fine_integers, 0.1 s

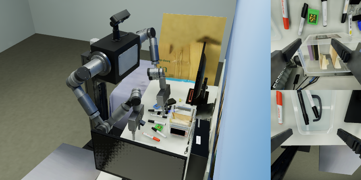R 381 -236 179, 1 0 -100, 21 -98 0, 91. L 428 67 166, 15 2 -99, -15 99 0, 61. Base. Camera 981 -1209 1285, -44 70 -56, 85 53 0
38103,-23648,17939,31233,3328,104,9126,42826,6733,16635,-2221,29838,144,6147,0,0,0

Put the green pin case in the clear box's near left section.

38118,-23651,17940,31232,3318,109,9200,42717,6562,15686,-2158,29860,185,6164,-5,2,1
